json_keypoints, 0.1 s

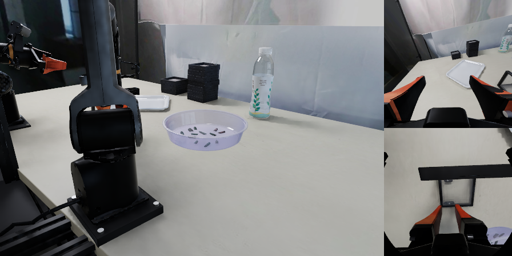R 184 -2 39, 0 2 -100, 100 -7 0, 33. L 170 294 177, 98 3 -21, -1 -98 -17, 100. Camera -194 -637 289, 69 63 -36, 67 -74 0
{"right": {"points": [184.1, -4.7, 159.0, 157.7, -0.2, 39.0, 210.9, -3.7, 39.0]}, "left": {"points": [52.8, 290.0, 201.7, 169.7, 234.7, 166.1, 170.5, 352.6, 187.0]}}

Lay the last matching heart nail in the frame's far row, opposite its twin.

{"right": {"points": [192.2, -28.6, 194.7, 167.8, -17.9, 74.8, 218.0, -33.8, 74.7]}, "left": {"points": [52.8, 290.0, 201.7, 169.7, 234.6, 166.2, 170.5, 352.6, 187.1]}}
